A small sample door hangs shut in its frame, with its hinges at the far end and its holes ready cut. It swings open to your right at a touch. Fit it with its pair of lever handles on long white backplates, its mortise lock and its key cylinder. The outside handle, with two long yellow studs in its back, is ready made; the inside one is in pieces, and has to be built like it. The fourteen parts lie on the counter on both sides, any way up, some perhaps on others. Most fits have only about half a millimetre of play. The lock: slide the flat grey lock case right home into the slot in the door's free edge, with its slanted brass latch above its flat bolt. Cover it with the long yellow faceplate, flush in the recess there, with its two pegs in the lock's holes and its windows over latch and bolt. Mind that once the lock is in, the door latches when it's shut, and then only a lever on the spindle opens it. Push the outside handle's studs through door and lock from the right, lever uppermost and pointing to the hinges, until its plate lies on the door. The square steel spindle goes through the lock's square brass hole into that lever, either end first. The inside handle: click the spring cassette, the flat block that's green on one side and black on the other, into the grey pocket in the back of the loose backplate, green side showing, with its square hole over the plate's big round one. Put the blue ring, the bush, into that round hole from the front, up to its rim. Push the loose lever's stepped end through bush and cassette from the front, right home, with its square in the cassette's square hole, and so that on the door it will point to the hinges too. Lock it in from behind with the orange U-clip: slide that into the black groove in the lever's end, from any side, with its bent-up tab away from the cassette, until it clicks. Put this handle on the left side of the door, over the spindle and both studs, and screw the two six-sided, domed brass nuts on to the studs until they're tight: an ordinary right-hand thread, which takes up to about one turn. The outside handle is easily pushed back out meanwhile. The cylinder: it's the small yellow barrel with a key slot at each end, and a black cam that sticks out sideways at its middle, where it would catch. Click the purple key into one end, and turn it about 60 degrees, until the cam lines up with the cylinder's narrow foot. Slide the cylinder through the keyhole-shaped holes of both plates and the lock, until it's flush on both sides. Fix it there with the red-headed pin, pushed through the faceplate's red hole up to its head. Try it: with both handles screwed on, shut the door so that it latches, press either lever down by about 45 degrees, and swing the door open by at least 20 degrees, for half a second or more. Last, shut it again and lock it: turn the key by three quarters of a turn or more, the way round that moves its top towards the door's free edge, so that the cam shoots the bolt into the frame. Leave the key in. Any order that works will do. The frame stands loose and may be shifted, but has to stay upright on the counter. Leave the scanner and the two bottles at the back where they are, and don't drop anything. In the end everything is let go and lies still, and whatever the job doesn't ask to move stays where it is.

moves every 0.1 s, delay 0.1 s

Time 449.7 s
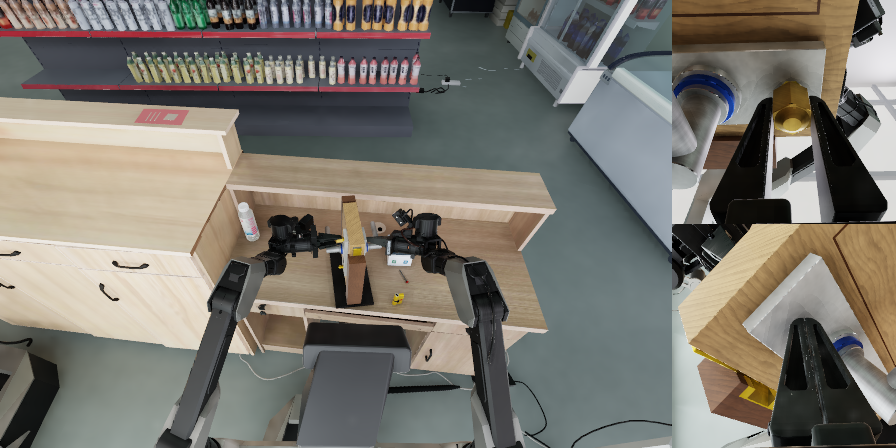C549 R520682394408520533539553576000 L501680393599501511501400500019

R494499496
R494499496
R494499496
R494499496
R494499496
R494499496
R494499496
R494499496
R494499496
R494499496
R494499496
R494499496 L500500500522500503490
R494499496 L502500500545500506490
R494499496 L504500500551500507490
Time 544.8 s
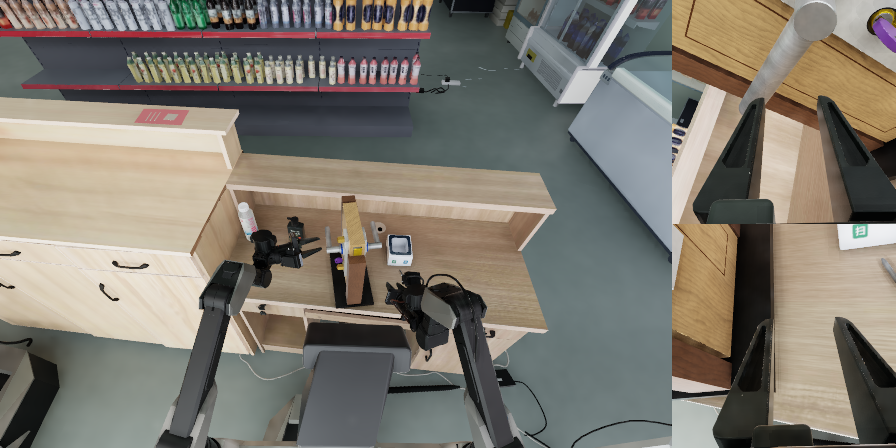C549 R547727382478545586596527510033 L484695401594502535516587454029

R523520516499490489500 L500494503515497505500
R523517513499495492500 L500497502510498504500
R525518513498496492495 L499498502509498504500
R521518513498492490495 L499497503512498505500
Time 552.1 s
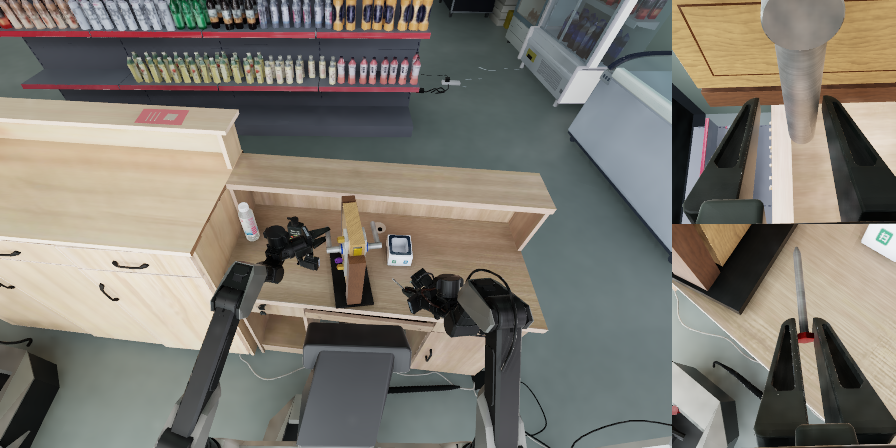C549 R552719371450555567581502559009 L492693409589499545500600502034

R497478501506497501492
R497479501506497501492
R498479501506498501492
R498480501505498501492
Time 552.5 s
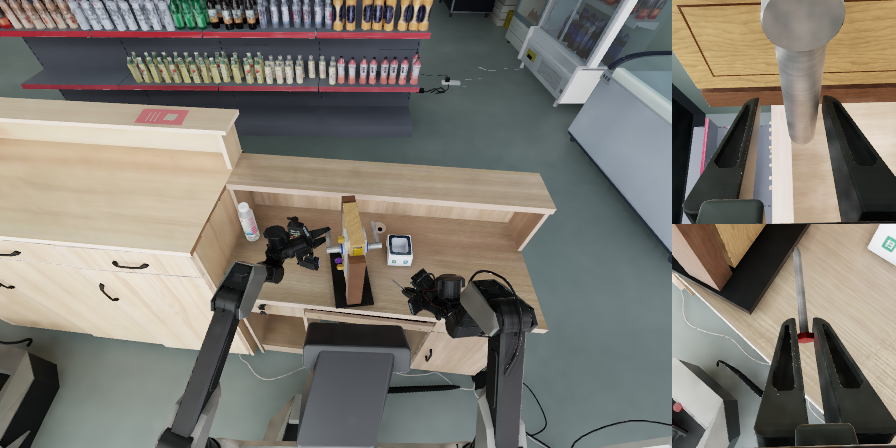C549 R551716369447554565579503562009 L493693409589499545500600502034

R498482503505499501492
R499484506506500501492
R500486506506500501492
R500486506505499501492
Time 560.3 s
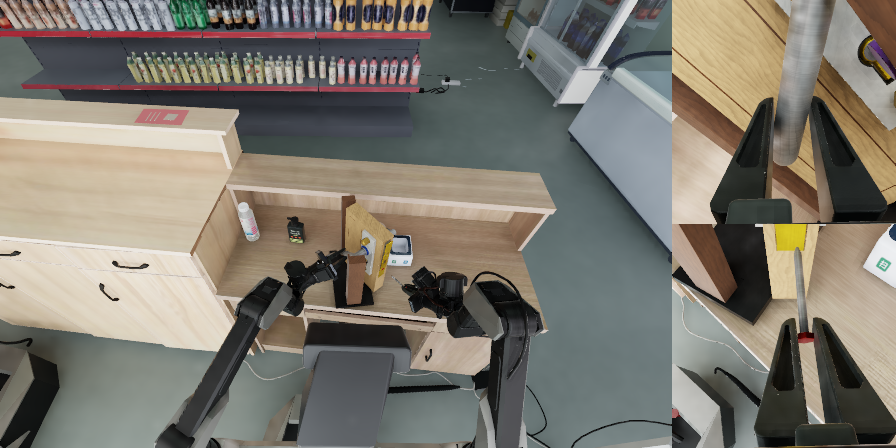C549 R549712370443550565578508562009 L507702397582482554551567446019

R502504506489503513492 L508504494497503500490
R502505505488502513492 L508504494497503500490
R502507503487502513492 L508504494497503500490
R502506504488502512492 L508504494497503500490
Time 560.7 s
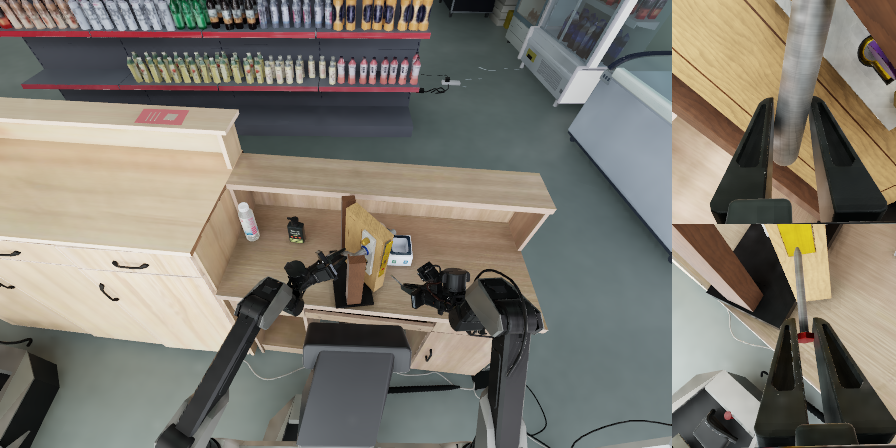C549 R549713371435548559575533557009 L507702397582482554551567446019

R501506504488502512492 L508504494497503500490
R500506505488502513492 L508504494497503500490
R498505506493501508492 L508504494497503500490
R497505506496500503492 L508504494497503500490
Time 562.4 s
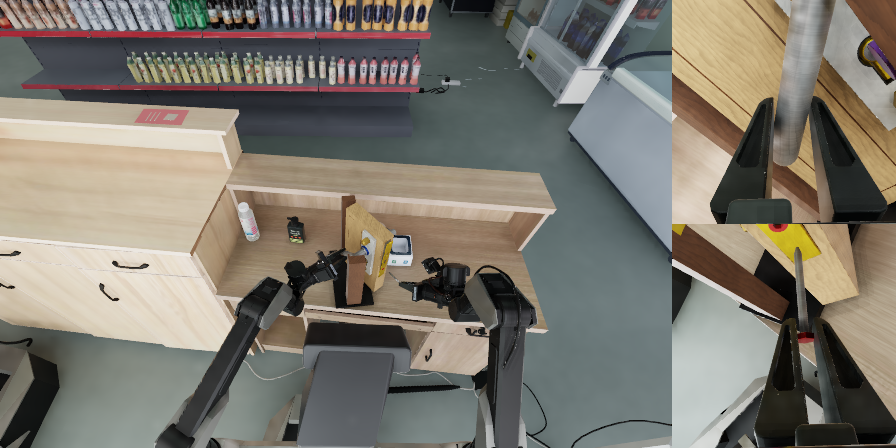C549 R548714374429545554570551550009 L507702397582482554551567446019

R492496498502501498492 L508504494497503500490
R492494499 L508504494497503500490
R495495499 L508504494498503500490
R496498502 L508504494498503500490
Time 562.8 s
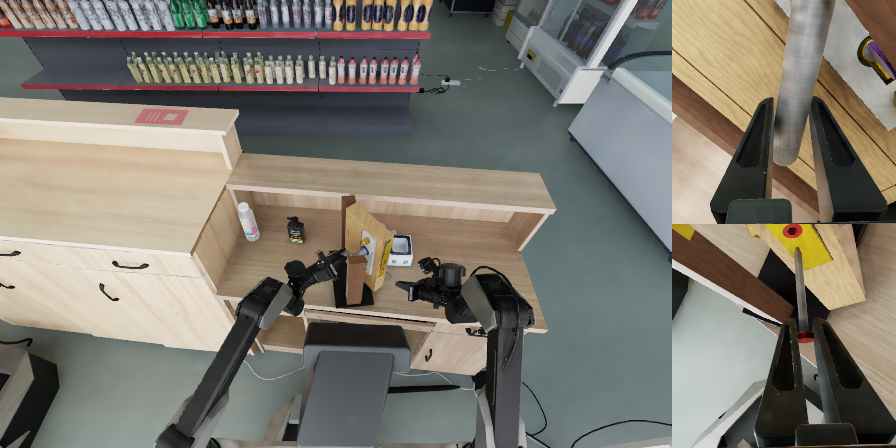C549 R545713374430545555571549550009 L507702397582482554551567446019

R496500505 L508504494497503500490
R497500504 L508504494497503500490
L508504494498503500490
L508504494498503500490
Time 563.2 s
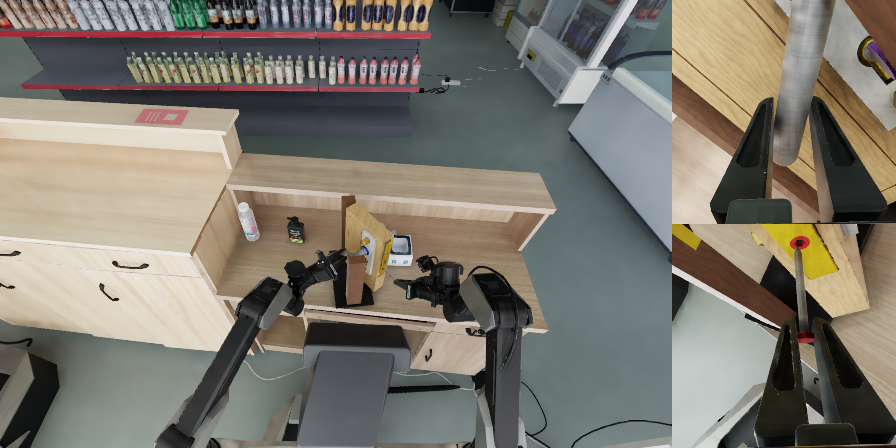C549 R544713375430545555571549551009 L507702397582482554551567446019

L508504494497503500490
L508505494497503500490
L508504494498503500490
L508504494498503500490
L508504494497503500490
L508505494497503500490
L507504494498503500490
R499500501 L507504494498503500490
R499500503 L507504494498503500490
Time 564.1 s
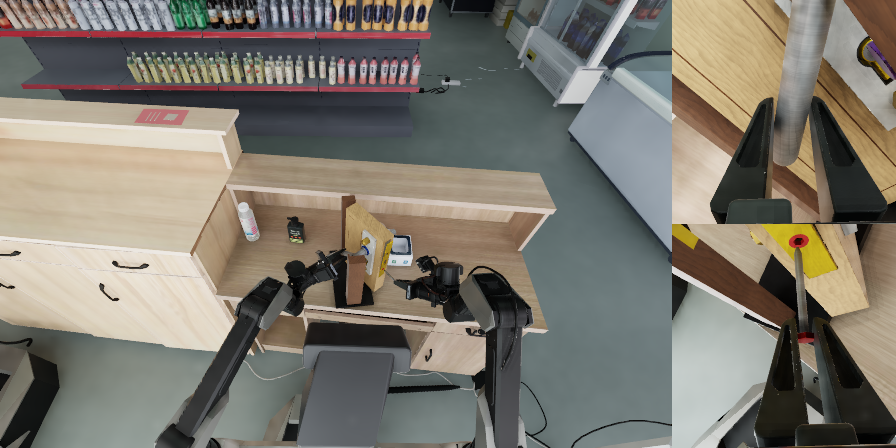C549 R544713375430545556572548550009 L507702396582482554551567446019

R498500504 L507504494498503500490
R497501504 L507504494498503500490
R497501503 L507504494498503500490
R497501503 L507504494498503500490
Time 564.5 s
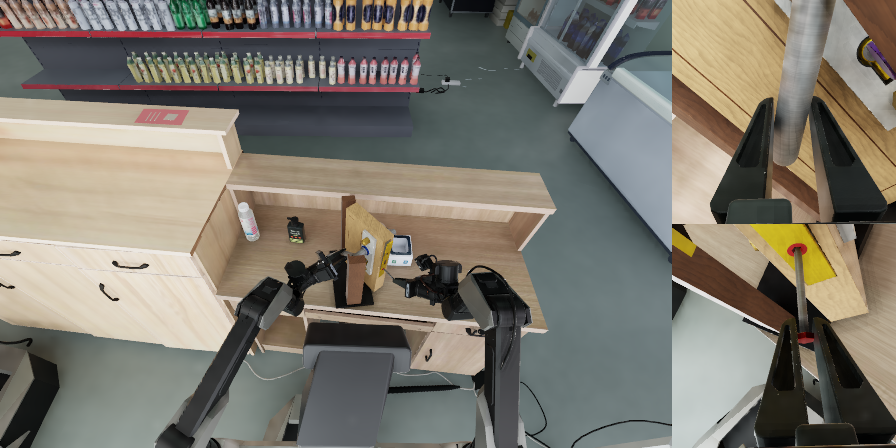C549 R543713377430545556572548550009 L507702396582482554551567446019

R496500504 L507504494498503500490
R495500505 L507504494498503500490
R496500504 L507504494498503500490
R496500504 L507504494498503500490
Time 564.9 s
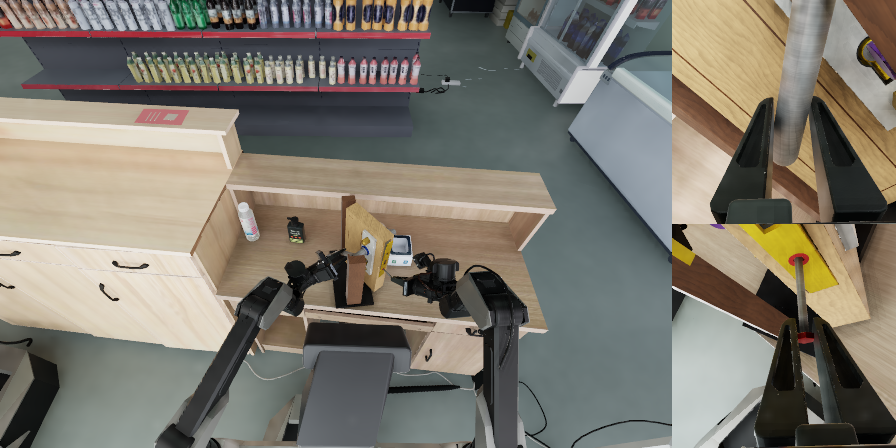C549 R542713379430545556572548550009 L507702396582482554551567446019

R495500505 L507503495498503500490
R495500505 L507504495498503500490
R495500505 L506504495498503500490
R495500506 L506503495
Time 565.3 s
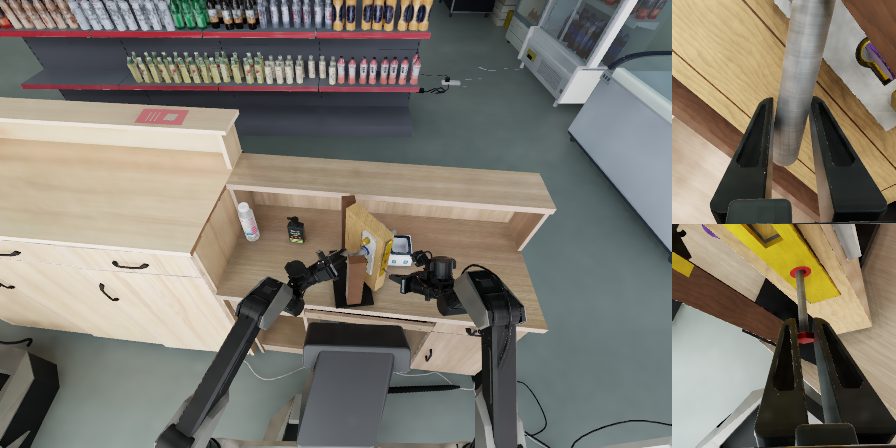C549 R540713381430545556572548550009 L507702396582482554550567445019

R495500505 L506503495
R495500505 L506503495
R494500505 L506503495
R495500505 L506503495
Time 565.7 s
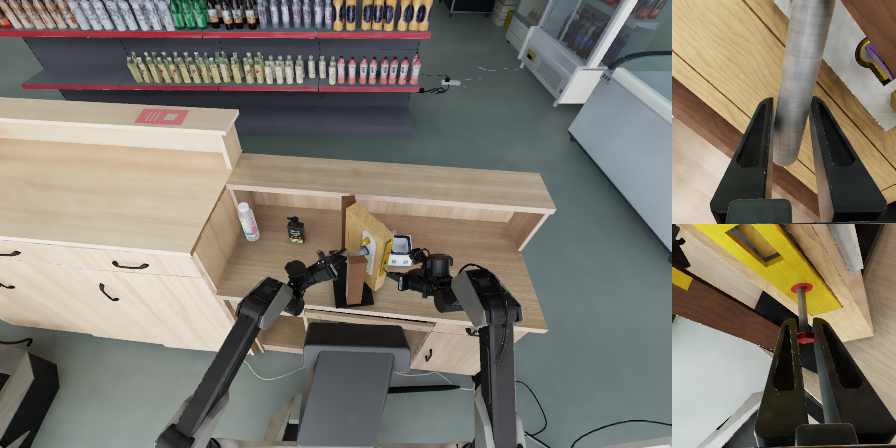C549 R539713383431545556572548550009 L507702396582482554550567445019

R495500504 L506503495
R494500505 L506503495
R494500505 L506503495
R494500505 L506503495
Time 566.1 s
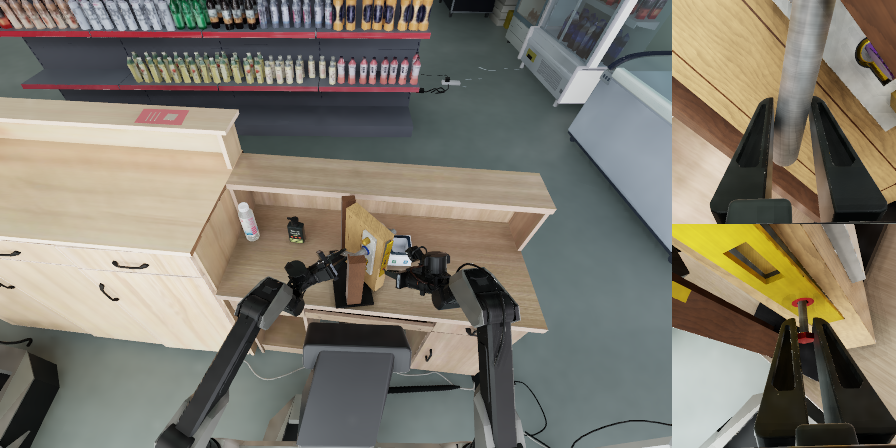C549 R538713385430546555572549550009 L507702396582482554550566445019

R494500505 L506503495
R500500500 L506503495
R500500500 L506503495
L506503495
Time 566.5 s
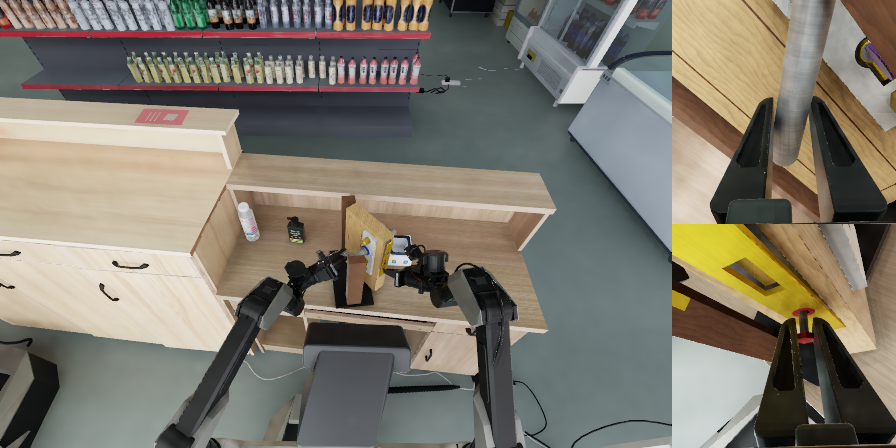C549 R537713385430546555572549550009 L507702396582482554550566445019

L506503495
R500500500500500500514 L506503495
L506503495
R500500500500500499506 L506503495
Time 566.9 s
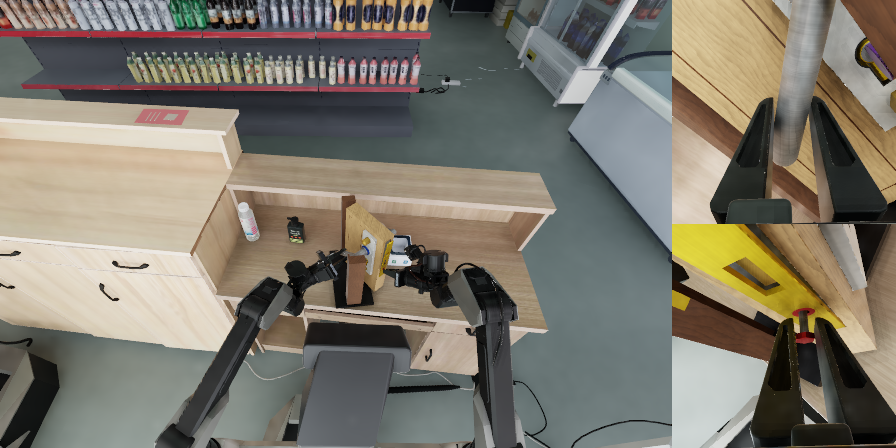C549 R537713385430546555572549550020 L507702396582482554550566445019

R500501500 L506503495
R504499496 L505503495
R507498493501500500500 L505503496
R507498494 L505503495
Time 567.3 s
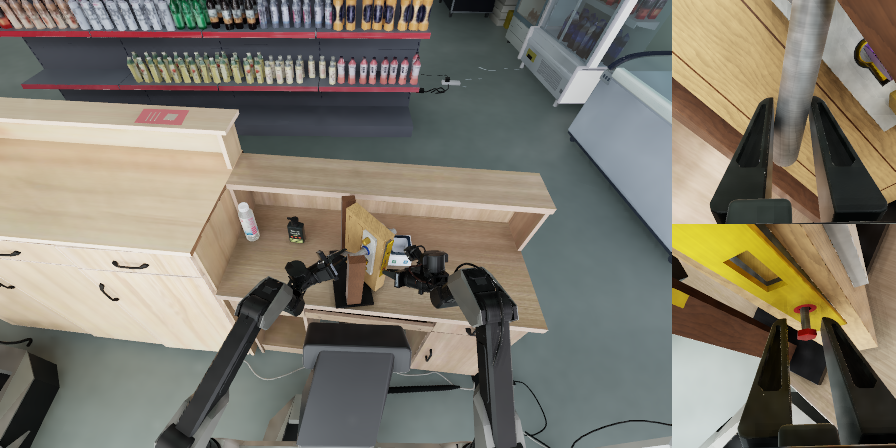C549 R537713384430546555572548550019 L507702396583482553550566445019

R507497495 L505503495
R507497495 L505503496
R508498494 L505503496
R506498496 L505503496
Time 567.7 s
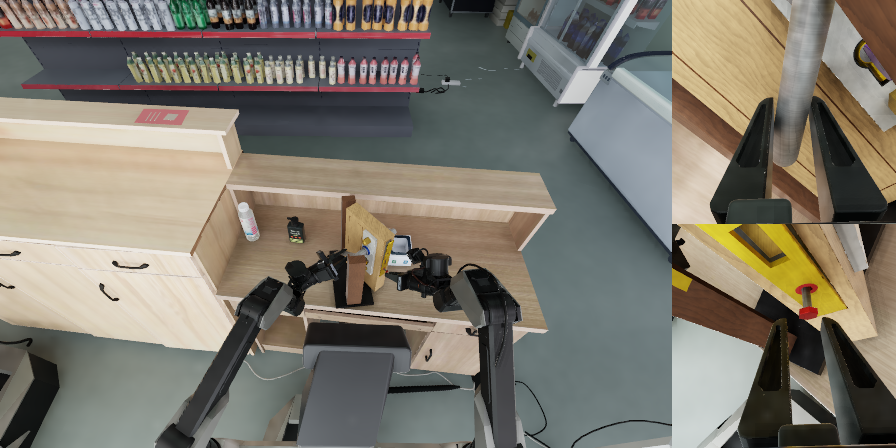C549 R539713382430546555572548550019 L507702396583482553550566444019

R503501497 L504503496
R500503498 L504503496
R499504498 L504503496
R500503498499500500482 L504503496
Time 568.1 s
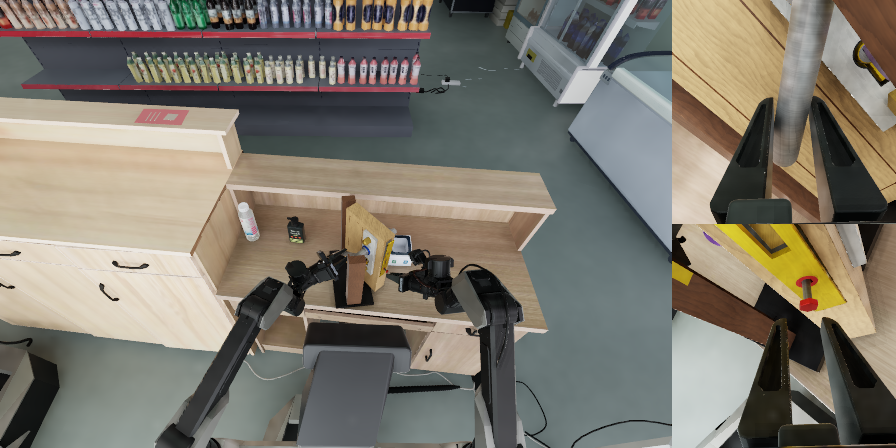C549 R540713381431545556572548551019 L508702396583482553550566444019

R501502498499500500482 L504503496
R500502499499500500495 L504503496
R501502499 L504503496
L503503496
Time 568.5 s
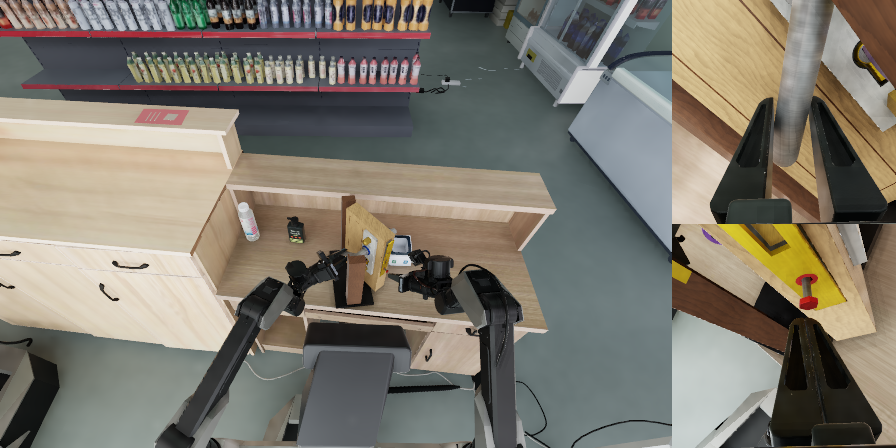C549 R540714381431546556572548550000 L508702396583482553550566444019

L503503496
L503503496
L503503496
L503503496
L504503496
L503503496
L503503496
L503503496
L503503496
R500499503 L503503496
R501499506 L503503496
R501498507 L503503496
R499498507 L503503496
R496498507 L503503496
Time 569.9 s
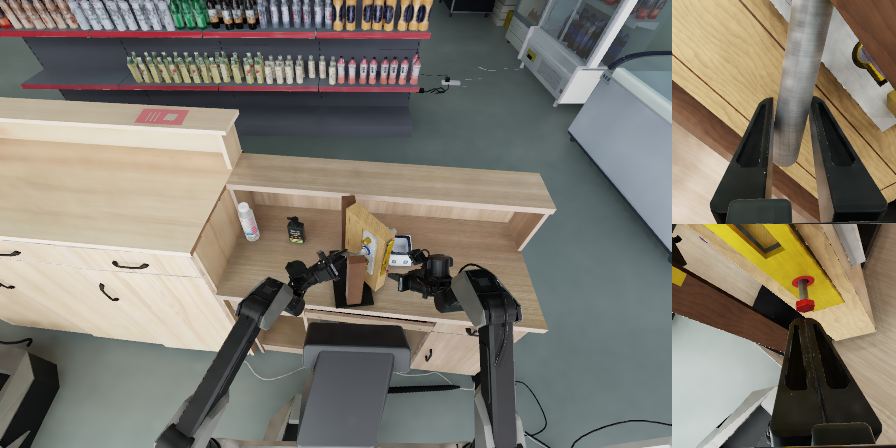C549 R539714383431546555572549550000 L508702396583482553550566444019

R495498506 L503503496
R495498506 L503503496
R494499507 L503503496
R495499506 L503503496
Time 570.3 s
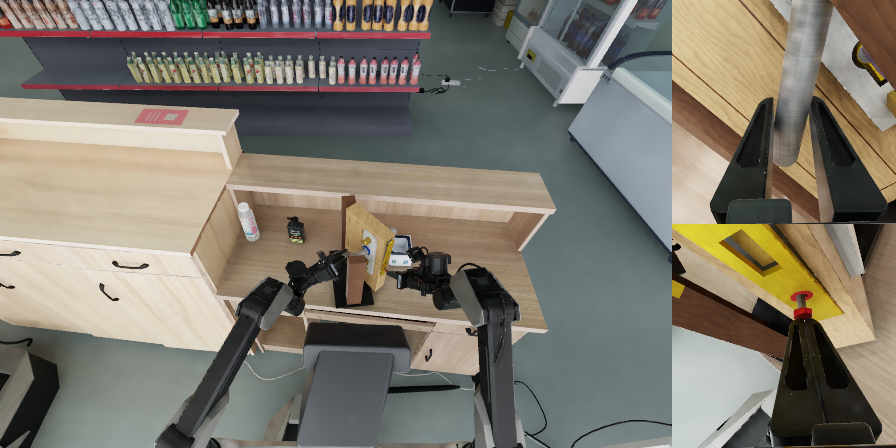C549 R538714385430546555572549550000 L508702396583482553550566444019

R495499505 L503503497
R495498505 L503503496
R495497505 L503502496
R495497504502499500500 L503503497
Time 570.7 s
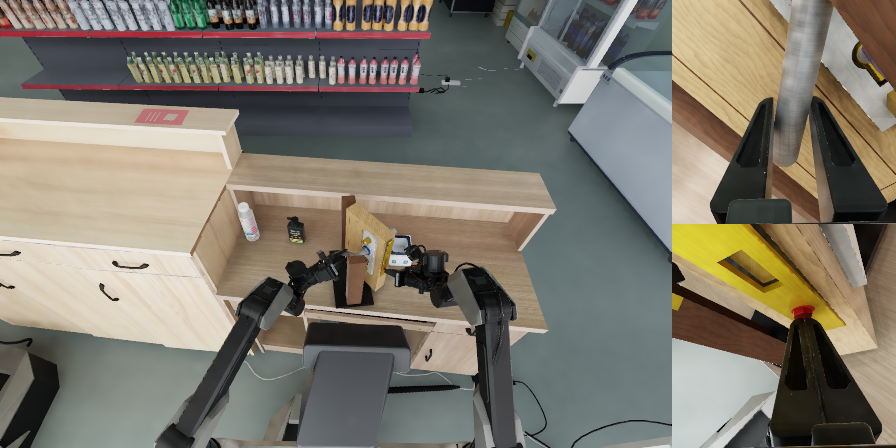C549 R537713386430546555572549550000 L508702396583482553550566444019

R496497504 L503503496
R495497504 L503503496
R494495504 L503503496
R494494505503499501500 L503503497
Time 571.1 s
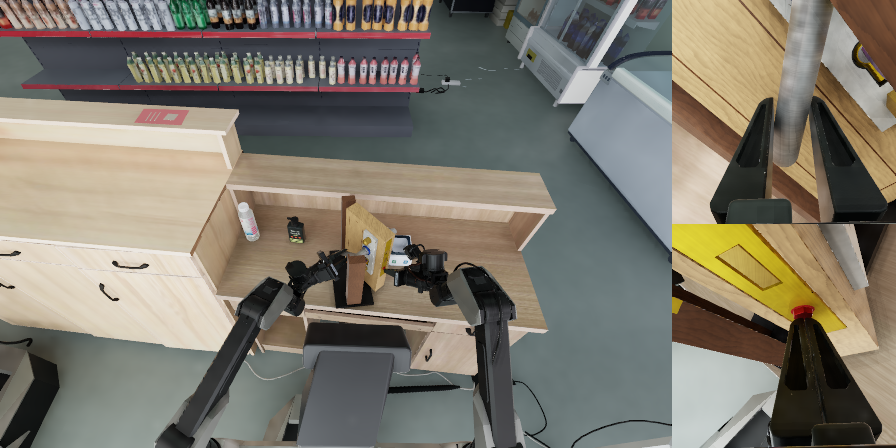C549 R537714386431547555572549549000 L508702396583482553550566444019

R500500500500500500500 L503503496
L503503496
L503503497
L503503496
R509498492 L500499499505501505490
R518497482 L497496502510501509490
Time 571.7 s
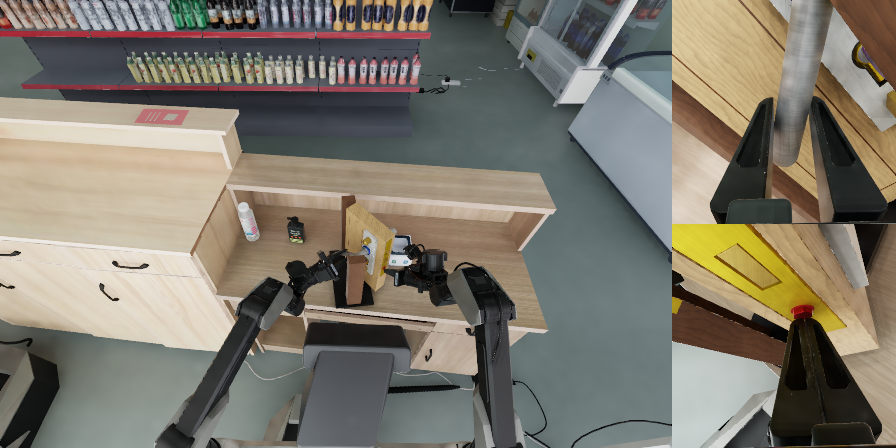C549 R538715384430547554571550549000 L508702396584484552547570446019

R527494494498498505500 L495494504512501511490
R532488513495496510500 L492492506513500510490
R525483530495497511500 L491490507512498509490
R514482535494498510500 L490489508512498508490
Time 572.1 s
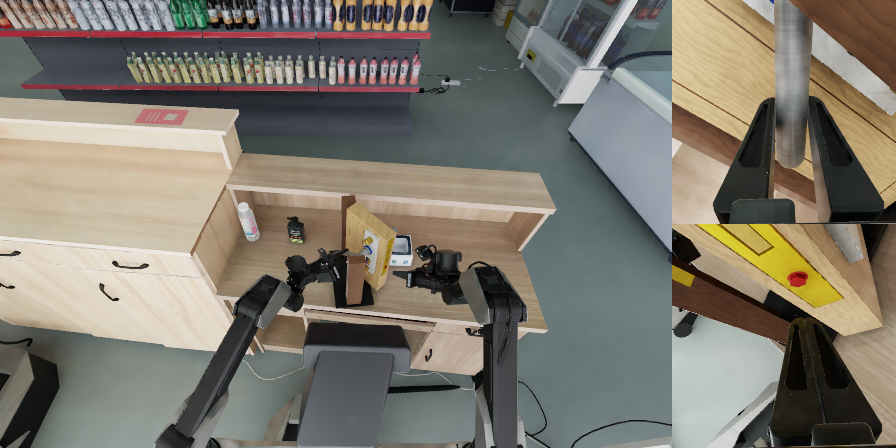C549 R546710386422541547562561550000 L508702396587488548536581455017

R505486528495498507500 L490490508510498506490
R497485526496497507500 L491489507510498506490
R492483527494496509500 L490489508511497507490
R491483526496496508500 L490489508510497506490
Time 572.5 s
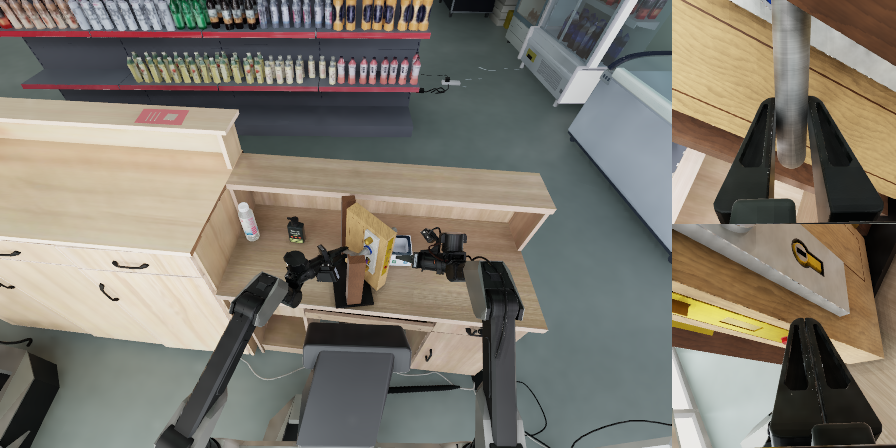C549 R545703397415535540551572547000 L508700397588491546528589464017

R488491525495495509500 L490488508512497507490
R485498525492493511500 L490486508514498509490
R489505516495495507500 L490486508514498510490
R496510506 L490486508515497510490
